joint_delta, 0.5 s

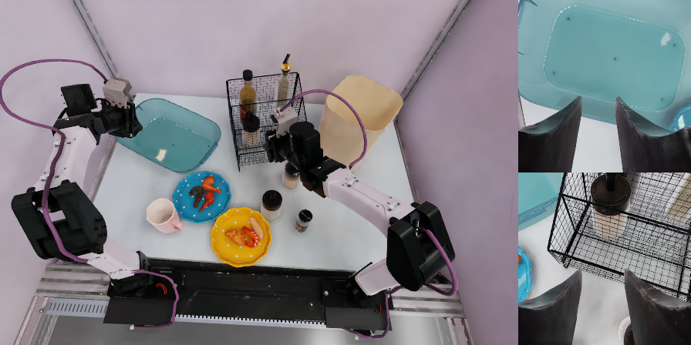R joints 34 89 61 7 1 0, 392 -39 202, 79 51 -35, 54 -84 -1, 39. L joints 19 93 78 -28 25 21, 431 386 206, 78 -20 -59, -24 -97 1, 31. Camera -114 -8 864, 51 0 -86, 4 -100 2

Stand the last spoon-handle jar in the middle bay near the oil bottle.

R530341357483473484501 L500500500500500500499
